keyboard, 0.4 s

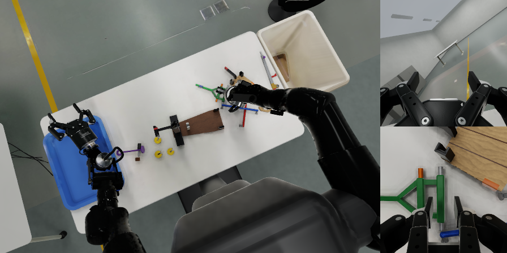R 182 883 264, 2 95 31, 94 9 -34, 31. L -482 698 153, -60 -13 79, 57 62 54, 88. Camera 926, 0 99 12, 100 0 0

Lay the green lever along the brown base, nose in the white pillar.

R> f9 w1
